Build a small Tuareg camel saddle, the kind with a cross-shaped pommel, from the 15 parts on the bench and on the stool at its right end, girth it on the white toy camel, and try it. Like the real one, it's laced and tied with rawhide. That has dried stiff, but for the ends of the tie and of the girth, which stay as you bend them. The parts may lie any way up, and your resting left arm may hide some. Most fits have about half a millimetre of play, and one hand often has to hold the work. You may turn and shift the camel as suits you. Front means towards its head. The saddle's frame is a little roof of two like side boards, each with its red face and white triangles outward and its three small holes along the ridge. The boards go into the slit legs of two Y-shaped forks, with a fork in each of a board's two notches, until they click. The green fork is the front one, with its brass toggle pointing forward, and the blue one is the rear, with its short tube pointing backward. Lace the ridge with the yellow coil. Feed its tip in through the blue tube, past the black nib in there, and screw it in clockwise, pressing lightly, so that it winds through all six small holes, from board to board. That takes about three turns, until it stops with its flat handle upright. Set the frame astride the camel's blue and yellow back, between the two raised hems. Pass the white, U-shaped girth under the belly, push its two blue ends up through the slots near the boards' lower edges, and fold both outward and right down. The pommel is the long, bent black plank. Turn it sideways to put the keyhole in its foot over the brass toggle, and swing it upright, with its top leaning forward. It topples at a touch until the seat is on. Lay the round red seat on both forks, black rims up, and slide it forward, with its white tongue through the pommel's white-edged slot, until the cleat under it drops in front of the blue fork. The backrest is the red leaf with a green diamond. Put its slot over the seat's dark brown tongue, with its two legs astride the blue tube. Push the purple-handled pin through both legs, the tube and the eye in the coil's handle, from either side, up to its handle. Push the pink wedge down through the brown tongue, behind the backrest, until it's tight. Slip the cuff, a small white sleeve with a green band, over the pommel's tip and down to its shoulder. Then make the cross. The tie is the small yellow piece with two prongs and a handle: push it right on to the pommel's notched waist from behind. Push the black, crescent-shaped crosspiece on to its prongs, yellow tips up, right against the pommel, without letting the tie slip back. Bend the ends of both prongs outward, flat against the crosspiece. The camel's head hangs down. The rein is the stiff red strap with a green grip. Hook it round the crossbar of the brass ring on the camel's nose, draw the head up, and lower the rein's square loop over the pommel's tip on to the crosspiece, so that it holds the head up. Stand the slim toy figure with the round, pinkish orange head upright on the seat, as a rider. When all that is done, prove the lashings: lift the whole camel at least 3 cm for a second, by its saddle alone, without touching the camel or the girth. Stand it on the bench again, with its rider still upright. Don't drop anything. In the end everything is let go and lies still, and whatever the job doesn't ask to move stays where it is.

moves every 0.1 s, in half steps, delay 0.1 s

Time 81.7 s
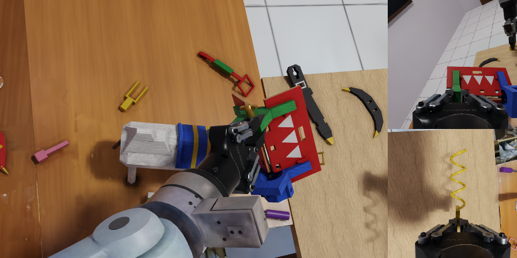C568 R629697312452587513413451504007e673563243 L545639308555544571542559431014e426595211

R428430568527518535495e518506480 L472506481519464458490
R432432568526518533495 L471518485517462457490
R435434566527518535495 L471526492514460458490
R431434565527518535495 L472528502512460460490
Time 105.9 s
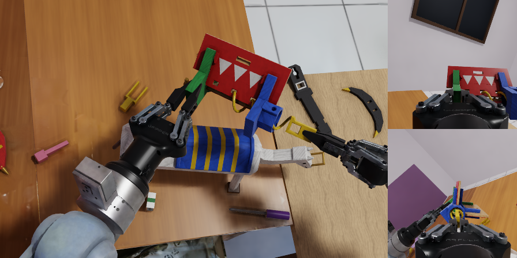C568 R561645309417524551548577542007e691605213 L524652328552509585584476451014e435632190

R494504498432518538495
R494504498434518539495e494526492
R494504498434518539495e495530490
R496502499462510522495
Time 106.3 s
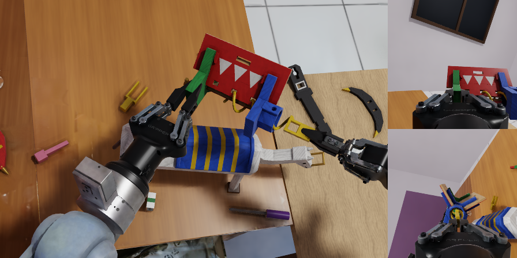C568 R561645310417524551523597491007e690608212 L524652327552509585584476451014e435632190

R497502497490502505495
R497502497
R497500497
R497500497
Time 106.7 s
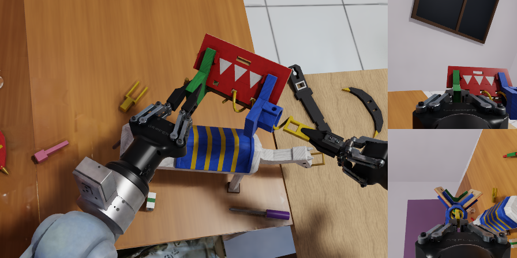C568 R561645310417525551521597487007e690609211 L524652327552509585584476451014e435632190

R497500497
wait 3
R498500499500498500527
R498500499500498500527
R501500502500500500521
R505500506501502498506
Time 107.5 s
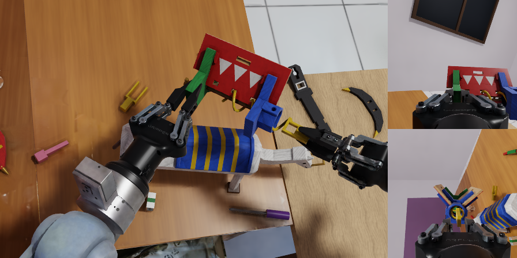C568 R560646309417525549521597487031e690609211 L524652328552509585584476451014e435632190

R503500505
hold
hold
R502500501538488478500
R502500499576478456500
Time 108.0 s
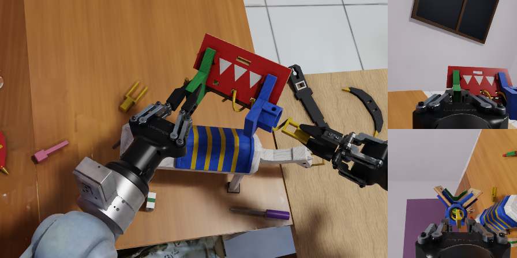C568 R560645309417525550528596499032e690609212 L524652328552509585584476451014e435632190

R502500501586476450500
R502500501586476450500
R502500501586474448500
R503500503586476448500e499508496
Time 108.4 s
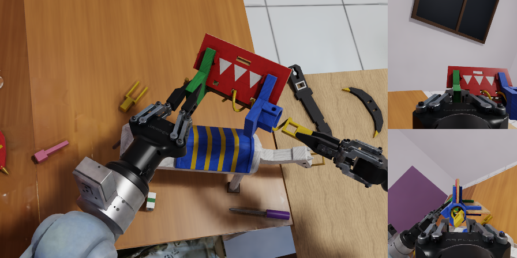C568 R559646308417524550553559561032e690608212 L524652328552509585584476451014e435632190

R501498504588476451500e497512495
R499496502587476453500
R500498500588474451500
R500498500586474448500
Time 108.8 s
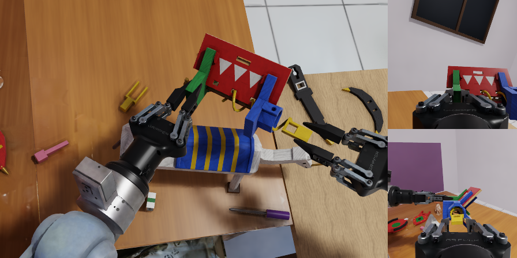C568 R559646307416523550550497586032e690609212 L524652328552509585584476451014e435632190

R501498502586476448500
R501496502588476451500e499506496
R499498498588474451500e498510493
R498496499588474451500
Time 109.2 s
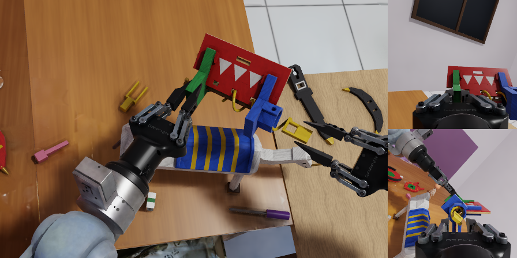C568 R560648307416524549514423562032e690608212 L524652328552509585584476451014e435632190

R499496502586474450500
R499496502586474450500
R500498500550486473469
R501500498512498495469e499508496
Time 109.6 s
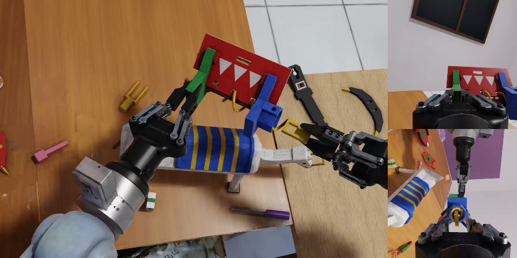C568 R560648308416523548480403512022e690608212 L524652328552509585584476451014e435632190

R501502498500500500479e499508496
R498498499500500500495
R498500499500500500495
R498500499500500500495
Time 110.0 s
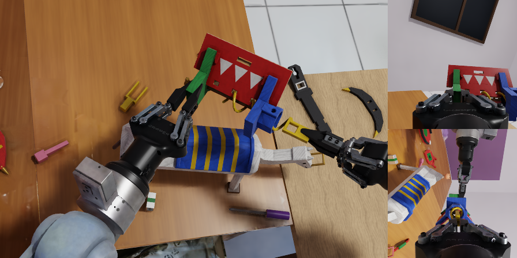C568 R560648308416523549480403513007e690609212 L524652327552509585584476451014e435632190

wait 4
R498500501472508517495
R496500501442516533495
R497502503432518538495
R497502503434518539495
R498504501434520539495
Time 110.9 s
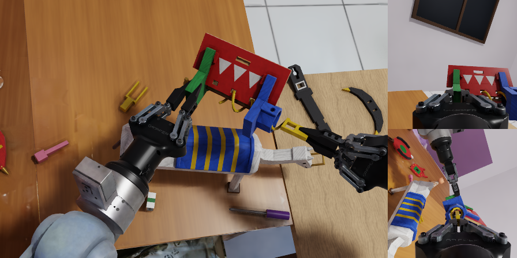C568 R559648308416523549510418556006e689611212 L524652328552509585584476451014e435632190

R498502501432520538495e495526490
R498502501432518538495e493530489
R498502501432520540495
R498504501432520538495
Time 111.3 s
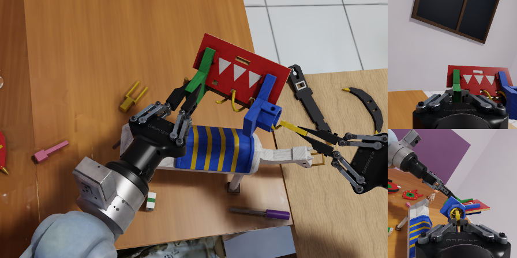C568 R558647308416523550539462584007e688615211 L524652328552509585584476451014e435632190

R498504501434518539495
R498504501434518539495
R498506501432520538495
R496504501432520538495e487536486
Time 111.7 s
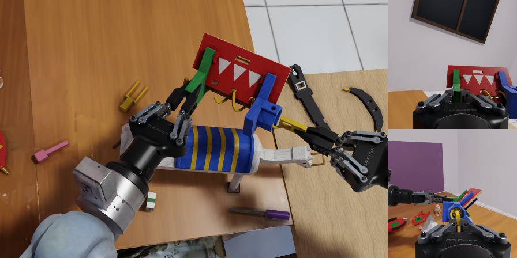C568 R558646309417523550554518582007e687619209 L524652328552509585584476451014e435632190

R496504499432518540495e484540483
R498502499432518540495
R498504499432520538495
R496504501432520538495
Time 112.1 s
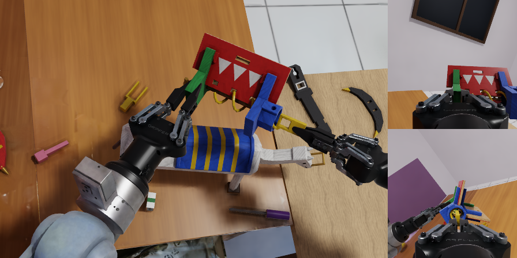C568 R557646310417524550551569551007e684625207 L524652328552509585584476451014e435632190

R496502501432518538495
R498502501432518538495
R498504499432520538495e483532487
R496504501434520539495e479536486
